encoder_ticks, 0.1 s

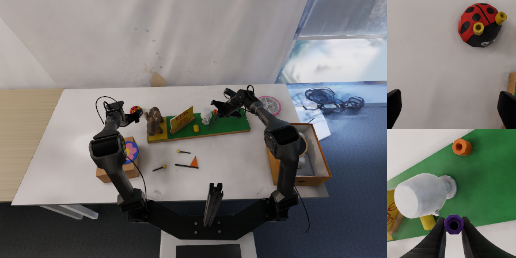R joints 19 116 -94 24 53 24, 437 -79 138, 25 40 -88, -21 -87 -45, 15. L joints 14 104 -66 -3 27 -1, 423 412 98, 47 13 -87, 31 -95 3, 97. Camera -196 46 966, 55 1 -84, 0 -100 -1
2269,3365,979,2321,2651,2316,15,2204,3232,1292,2014,2358,2035,97

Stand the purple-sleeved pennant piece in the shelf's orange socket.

2282,3375,886,2207,2682,2196,0,2195,3267,1307,2020,2294,2037,98
